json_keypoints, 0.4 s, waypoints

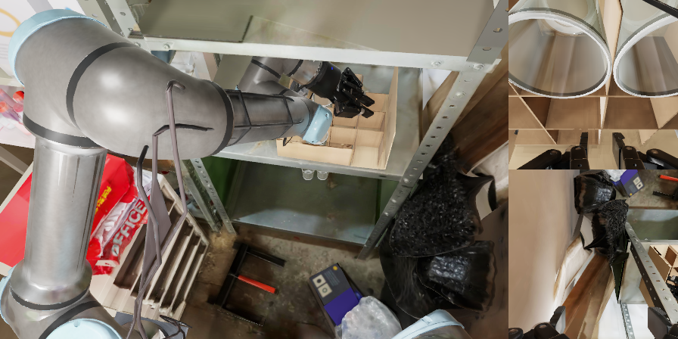R 376 -370 425, 50 0 -87, 0 100 0, 87. L 629 -95 87, -2 -81 -59, 100 -2 0, 30. Camera 72 -1 751, 46 19 -87, 20 -97 -11
{"right": {"points": [316.3, -369.7, 529.2, 376.1, -423.2, 425.1, 376.3, -316.3, 425.2]}, "left": {"points": [630.9, 2.1, 158.0, 653.4, -95.1, 86.8, 603.6, -94.0, 87.0]}}

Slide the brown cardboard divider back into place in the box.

{"right": {"points": [316.3, -369.7, 529.2, 376.1, -423.5, 425.2, 376.3, -315.9, 425.3]}, "left": {"points": [631.3, -19.1, 144.3, 653.2, -111.0, 66.2, 603.0, -109.7, 66.7]}}
